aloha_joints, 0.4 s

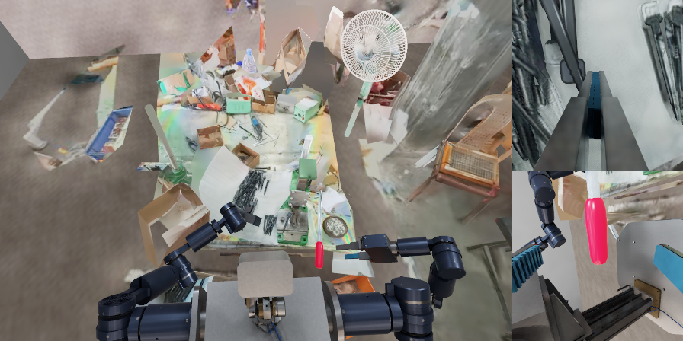R joints 122 -56 99 133 105 -102 -104, 213 -301 332, 13 84 -53, -9 -52 -85, 91. L joints -121 -107 146 -65 -14 73 -32, 495 32 19, 23 -31 -92, -46 -87 18, 0. Camera -84 15 1323, 56 -1 -83, -5 -100 -2
[-2.104, -1.873, 2.547, -1.131, -0.250, 1.275, -0.563, 0.00, 2.132, -0.981, 1.730, 2.313, 1.832, -1.788, -1.811, 0.99]

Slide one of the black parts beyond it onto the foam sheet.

[-2.044, -1.854, 2.587, -1.238, -0.207, 1.331, -0.612, 0.00, 2.132, -0.981, 1.730, 2.313, 1.832, -1.788, -1.811, 1.00]
